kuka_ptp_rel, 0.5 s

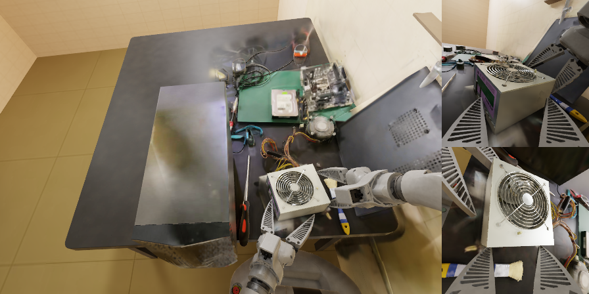R joints 55 18 171 -100 91 35 -4, 581 -38 52, 36 39 -85, 85 25 47, 89. L joints 91 43 29 -119 -38 -3 16, 506 65 34, 88 -40 -24, -36 -91 19, 119. Camera 258 188 768, 54 14 -83, 10 -99 -10

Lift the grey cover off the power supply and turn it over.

R: PTP_REL {A1 0.05, A2 0.22, A3 0.40, A4 0.00, A5 0.33, A6 -0.36, A7 0.10}
R: GRIP(88.5)
L: PTP_REL {A1 -0.60, A2 -0.51, A3 0.48, A4 0.21, A5 0.23, A6 0.37, A7 0.22}
L: GRIP(118.5)
